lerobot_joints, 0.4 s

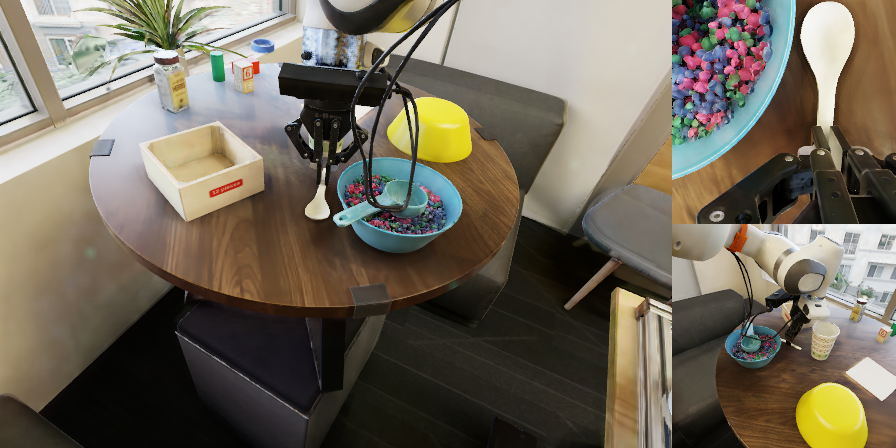R joints 2 32 0 -83 12 109 61, 674 68 19, -13 19 -97, 89 45 -3, 9. Camera 420 514 387, 33 -66 -67, -85 -52 10
{"j1.pos": 1.8, "j2.pos": 31.7, "j3.pos": 0.1, "j4.pos": -83.5, "j5.pos": 11.6, "j6.pos": 108.9, "j7.pos": 60.6, "grip.pos": 10}

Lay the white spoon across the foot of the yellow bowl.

{"j1.pos": 2.2, "j2.pos": 30.9, "j3.pos": -0.1, "j4.pos": -85.5, "j5.pos": 11.2, "j6.pos": 111.0, "j7.pos": 61.2, "grip.pos": 0}
